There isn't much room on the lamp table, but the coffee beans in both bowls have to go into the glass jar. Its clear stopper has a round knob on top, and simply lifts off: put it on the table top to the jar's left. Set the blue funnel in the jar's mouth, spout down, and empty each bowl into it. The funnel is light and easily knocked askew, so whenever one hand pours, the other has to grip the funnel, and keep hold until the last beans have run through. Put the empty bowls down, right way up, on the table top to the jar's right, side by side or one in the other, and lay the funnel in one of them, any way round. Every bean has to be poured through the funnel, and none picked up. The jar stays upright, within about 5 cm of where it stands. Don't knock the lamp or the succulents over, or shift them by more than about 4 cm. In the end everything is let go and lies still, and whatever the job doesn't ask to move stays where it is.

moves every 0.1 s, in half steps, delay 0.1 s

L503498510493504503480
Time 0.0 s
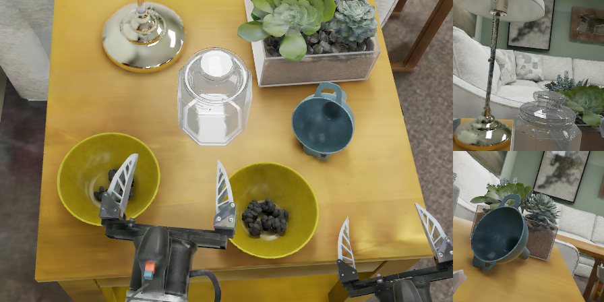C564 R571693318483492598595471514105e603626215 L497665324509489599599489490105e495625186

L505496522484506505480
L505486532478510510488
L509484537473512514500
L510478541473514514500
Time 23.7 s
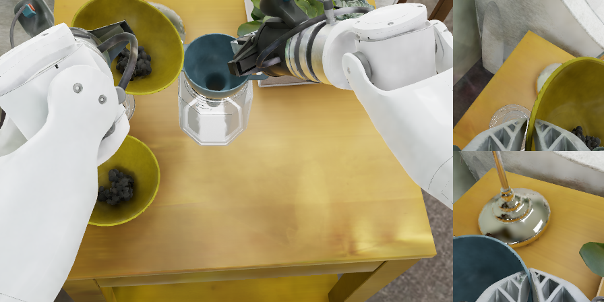C564 R516672374447566554579514560005e583604263 L466649357478569569583476551005e459611230

L534474539508508532496
L531476526505514532496
L527478517503516533496
L528480516503516533496
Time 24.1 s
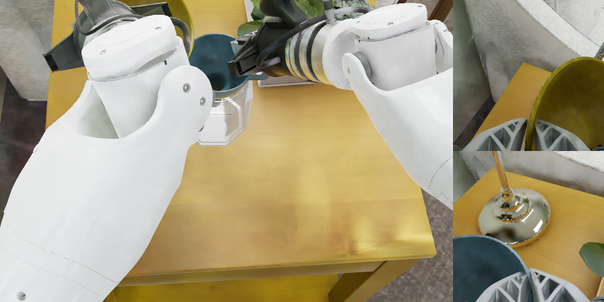C564 R516672374447566554579514560005e583604263 L472644363468559574590494544005e463611237

L530480512506516533496
L532480511508516532496
L532484508508516532496
L531482506508516529496
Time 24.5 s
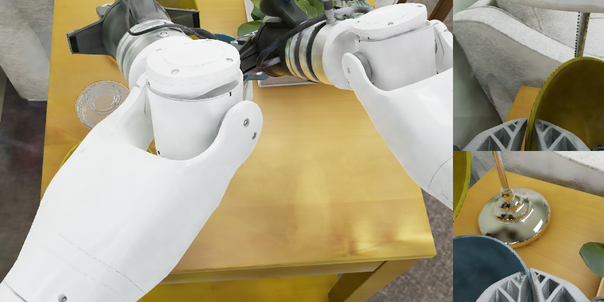C564 R516672374447566554579514560005e583604263 L478640366464546581593514534005e463610239

L528486503508514527496
L525486503508512527496
L526488500509512524496
L526488500509512524496
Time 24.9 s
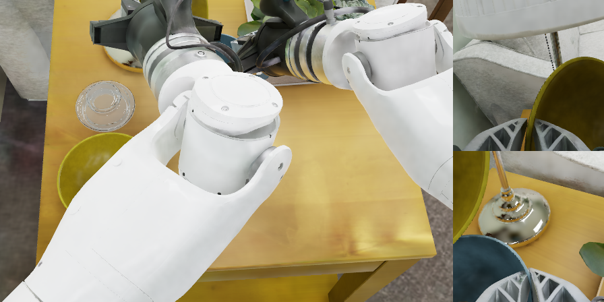C564 R516672374447566554579514560005e583604263 L484636366464534587592529526005e462609239

L519492498507510522496
L519492498508510519496
L515494496507508518496
L516494495508506517496
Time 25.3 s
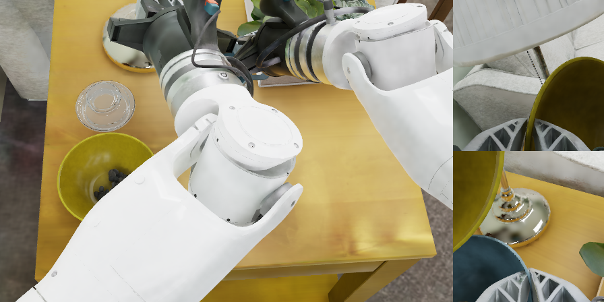C564 R516672374447566554579514560005e583604263 L488634366467523591589541522005e462609239

L516494495508506517496
L516496495508506517496
L515496493508508517496
L515496493508508517496
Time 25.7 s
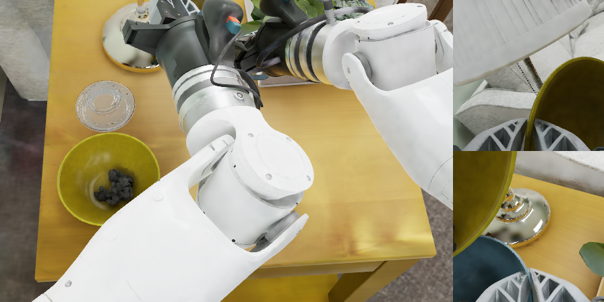C564 R516672374447566554579514560005e583604263 L493632365469513594585549520005e461609239

L514496492508506517496
L515498490508506517496
L508500494505504509496
L506502495503502507496
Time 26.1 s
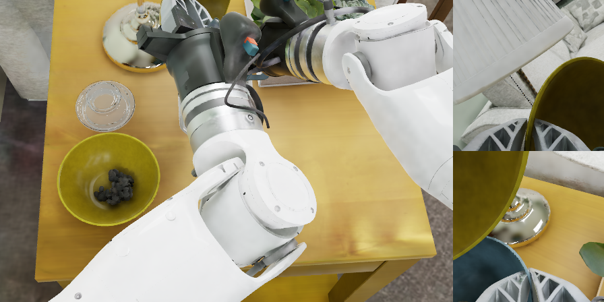C564 R516672374447566554579514560005e583604263 L496632364473506596580556519005e461609239

L506496495506504511496e502506493
L508500494506504511496
L508504491505504509496
L511502491506504511496
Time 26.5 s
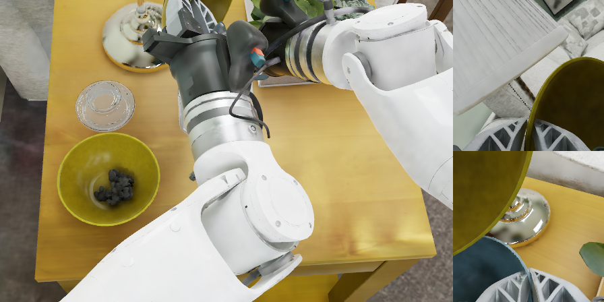C564 R516672374447566554579514560005e583604263 L498630363476499597577561520005e461609238

L508502494505502509496
L500504497
hold
hold
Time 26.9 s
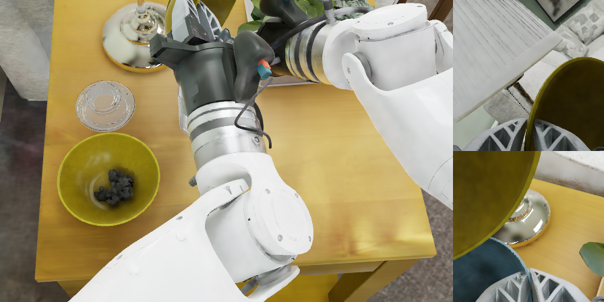C564 R516672374447566554579514560005e583604263 L499630362477497597575563520005e461609238

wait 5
L488498484497498493496
L476496470490494485496
L459492456485490478496
L453488448484488474496
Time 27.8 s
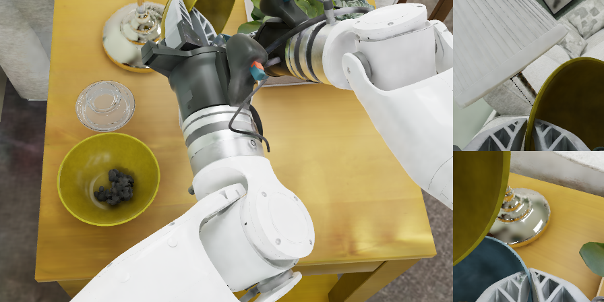C564 R516672374447566554579514560005e583604263 L495630357473505596580557519005e458609235

L467490465492492483496
L468490464492492483496
L457494450486488476496
L464488462491492482496
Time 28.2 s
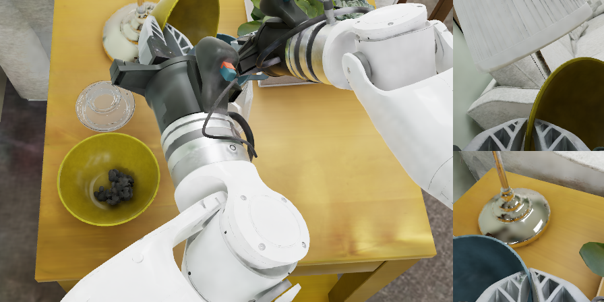C564 R516672374447566554579514560005e583604263 L487629348468518593587545521005e453607228

L472502461492494483496
L468518447488492479496e482496448
L471514451491492482496e487498452
L487532452493494482496
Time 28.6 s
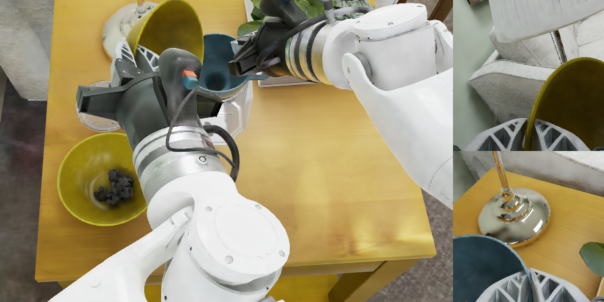C564 R516672374447566554579514560005e583604263 L482630340466528590591535523005e449606220

L498546450495494481496
L502558445492494481496
L501534466496496488496
L512534470494496487496e512516470
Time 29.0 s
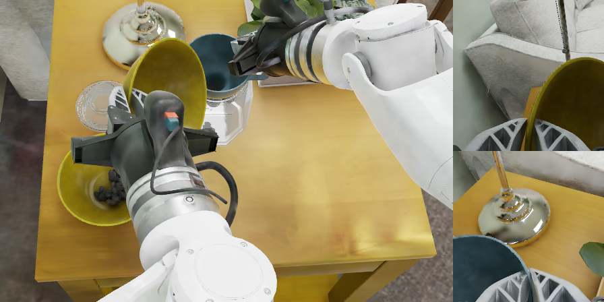C564 R516672374447566554579514560005e583604263 L482639331467535587593525526005e449607213

L522544464495496481496e521524465
L532558457494494477496
L519538472494496487496
L524536478494496487496
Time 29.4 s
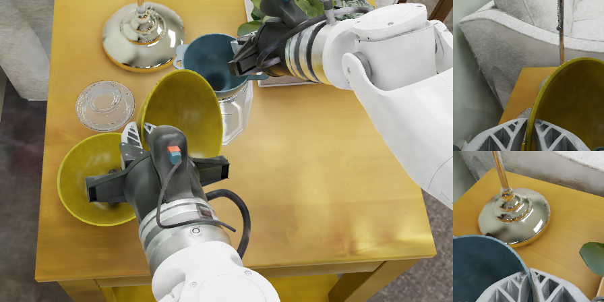C564 R516672374447566554579514560005e583604263 L487647324468542585595514528005e452610208

L536544474495496481496
L545556467494496479496
L528538478496498488496e530522476
L533538487494496487496e538528480
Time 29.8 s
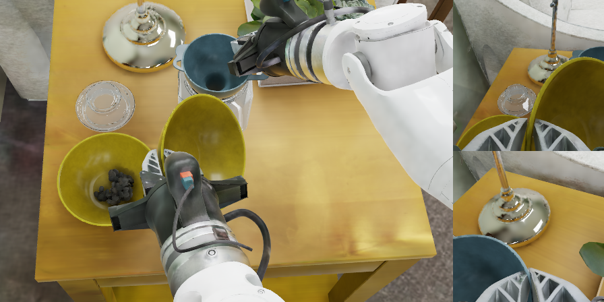C564 R516672374447566554579514560005e583604263 L494655320471547583595504531005e457614205

L541548490494492479496
L551554490493494475496
L554554498493494475496
L553552506493494475496
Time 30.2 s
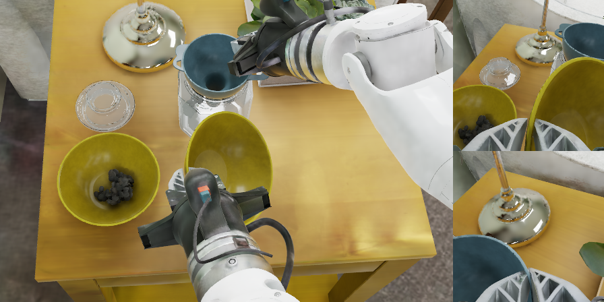C564 R516672374447566554579514560005e583604263 L502665318475555580593491536005e465619204

L553546512494494477496
L549542520494494477496e550524508
L552542527493494475496
L547540529494492477496
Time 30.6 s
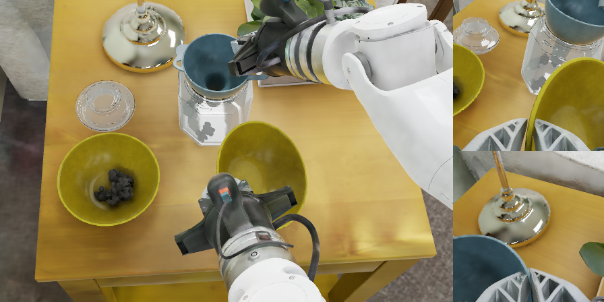C564 R516672374447566554579514560005e583604263 L513675321482563576588477540005e474624206

L547536537495492478496
L550536540494494477496
L549534542496494475496
L525518528497494487496
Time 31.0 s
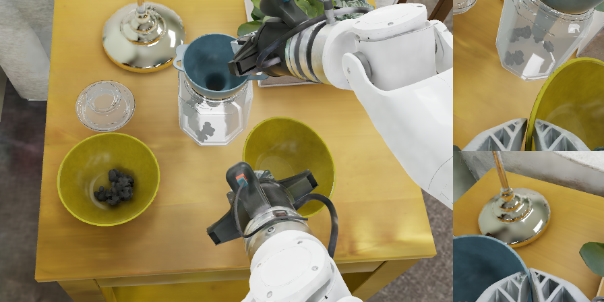C564 R516672374447566554579514560005e583604263 L524683328490568572581464546005e483627211

L527520527497494487496
L540530534497494480496
L548536541494494477496
L525520528497496487496
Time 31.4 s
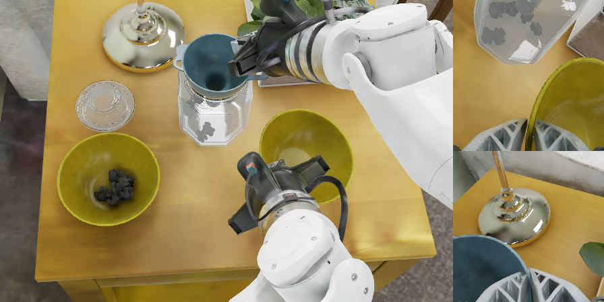C564 R516672374447566554579514560005e583604263 L531690333496572569575456550005e490628216

L527518530497496487496
L536526532496494483496
L537526534496494483496
L524516524497496487496
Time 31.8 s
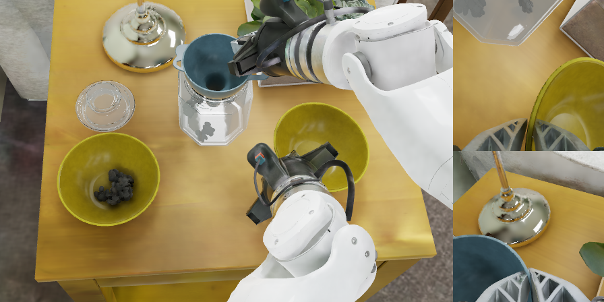C564 R516672374447566554579514560005e583604263 L538695339501574567568450553005e496628221

L513514520498498491496
L513516520499498493496
L514516517
L510510512
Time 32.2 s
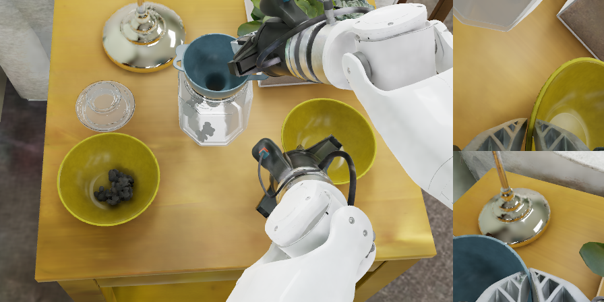C564 R516672374447566554579514560005e583604263 L541698342504574567565448555005e499627224

L507508512
L506508511500500497496
L506510511
L505510509
